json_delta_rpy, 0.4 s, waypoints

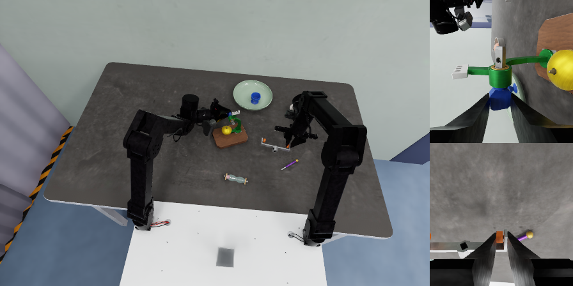R 350 -237 61, -20 12 -97, -11 -99 -10, 14. L 452 33 117, 40 -88 -25, -8 24 -97, 26. Camera -181 40 911, 52 3 -86, 9 -100 1

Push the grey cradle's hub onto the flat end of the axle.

{"right": {"position": {"x": 1.0, "y": 12.1, "z": 10.0}, "rotation": {"roll": 6.3, "pitch": -6.5, "yaw": 5.8}, "grip": 0.00}, "left": {"position": {"x": -0.5, "y": -0.5, "z": -0.6}, "rotation": {"roll": -1.5, "pitch": -0.1, "yaw": 0.1}, "grip": 0.07}}
